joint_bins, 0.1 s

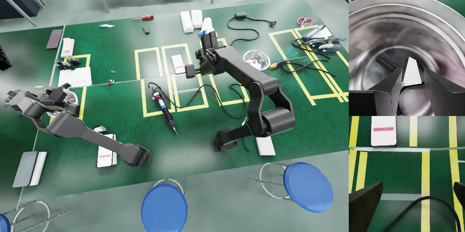R joints 8 88 65 -38 3 6, 375 -158 133, 50 1 -87, 2 -100 0, 86. L joints 56 141 118 -52 23 80, 353 604 19, 45 -3 -89, -41 -90 -18, 26. Camera -39 39 659, 34 -4 -94, -15 -99 -1

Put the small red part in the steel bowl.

127 128 127 129 128 128 255 128 125 138 112 128 131 79
